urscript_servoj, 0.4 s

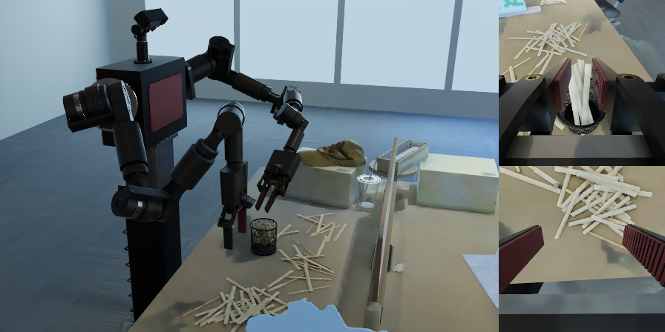R joints -69 60 127 -110 45 143 16, 446 -434 181, 0 2 -100, -1 -100 -2, 86. L joints 20 74 -24 -71 -109 35 48, 427 -146 160, -11 -84 -53, -99 13 -1, 25. Camera 943 -1675 885, -32 88 -34, 94 35 0
servoj([-1.2067, 1.0556, 2.2104, -1.9213, 0.7927, 2.4877, 0.2790]) # right
rq_move(0) # right
servoj([0.3577, 1.2893, -0.4148, -1.2404, -1.9104, 0.6029, 0.8435]) # left
rq_move(181) # left

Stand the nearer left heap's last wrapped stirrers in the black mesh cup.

servoj([0.0836, 1.2360, -0.3039, -1.2696, -1.8623, 0.8652, 0.6588]) # left
rq_move(144) # left
